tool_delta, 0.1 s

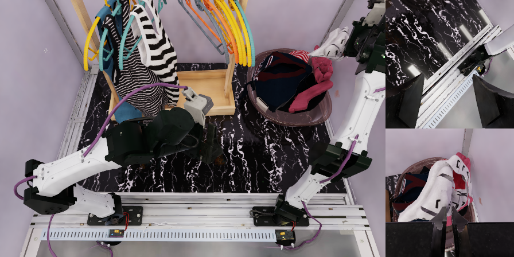R 473 519 611, 18 37 91, 98 0 -19, 9. L 42 605 304, 73 51 46, 67 -38 -63, 70. Camera 950, -1 86 51, 100 1 0

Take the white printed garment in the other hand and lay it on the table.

R525490444504510505491 L524507506491512511499
